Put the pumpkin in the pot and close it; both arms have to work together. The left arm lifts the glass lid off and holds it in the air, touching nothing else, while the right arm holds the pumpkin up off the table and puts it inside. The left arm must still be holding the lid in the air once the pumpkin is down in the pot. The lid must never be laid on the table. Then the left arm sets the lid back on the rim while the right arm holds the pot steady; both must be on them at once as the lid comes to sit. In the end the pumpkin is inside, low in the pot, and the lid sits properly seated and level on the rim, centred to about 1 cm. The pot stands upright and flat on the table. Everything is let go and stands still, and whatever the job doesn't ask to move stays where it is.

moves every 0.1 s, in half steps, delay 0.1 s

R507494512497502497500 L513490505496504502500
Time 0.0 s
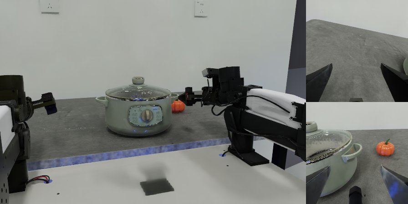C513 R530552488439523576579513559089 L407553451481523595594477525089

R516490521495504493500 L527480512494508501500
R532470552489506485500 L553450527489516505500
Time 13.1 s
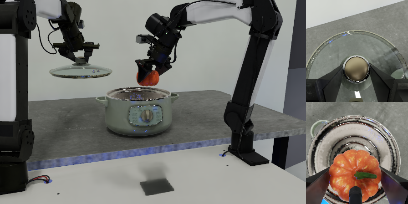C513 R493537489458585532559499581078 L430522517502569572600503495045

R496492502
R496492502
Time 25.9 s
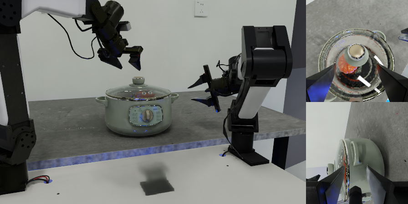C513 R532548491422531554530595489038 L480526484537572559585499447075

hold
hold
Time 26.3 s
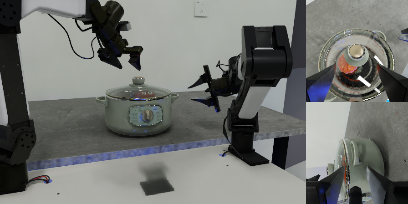C513 R532548491422531554530595489038 L480526484537572559585499447075

hold
hold
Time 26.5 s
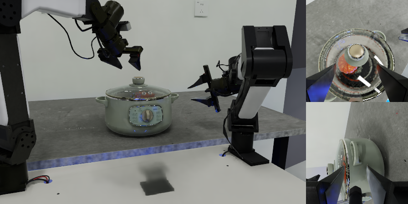C513 R532548491422531554530595489038 L480526484537572559585499447075

hold
hold
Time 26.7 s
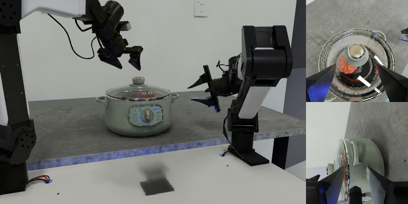C513 R532548491422531554530595489038 L480526484537572559585499447075

hold
hold
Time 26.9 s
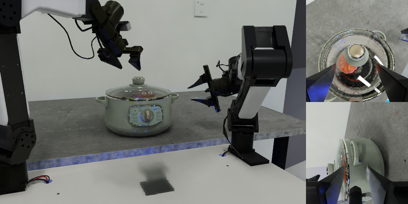C513 R532548491422531554530595489038 L480526484537572559585499447075

done
